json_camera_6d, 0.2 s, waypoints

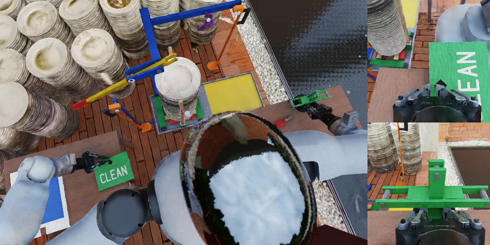R 586 -99 973, -22 -58 78, 96 -27 7, 28. L -355 172 949, 50 4 86, 31 93 -22, 13. Camera 1474, 0 -23 -97
{"right": {"position": [0.586, -0.099, 0.973], "rotation": [-0.167, -0.767, -0.620, 0.961, -0.268, 0.072], "gripper": 0.028}, "left": {"position": [-0.355, 0.172, 0.949], "rotation": [0.808, -0.373, -0.456, 0.306, 0.927, -0.217], "gripper": 0.013}}

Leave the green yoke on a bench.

{"right": {"position": [0.607, -0.097, 0.981], "rotation": [-0.159, -0.770, -0.618, 0.966, -0.252, 0.065], "gripper": 0.000}, "left": {"position": [-0.352, 0.169, 0.950], "rotation": [0.820, -0.320, -0.474, 0.241, 0.945, -0.221], "gripper": 0.000}}
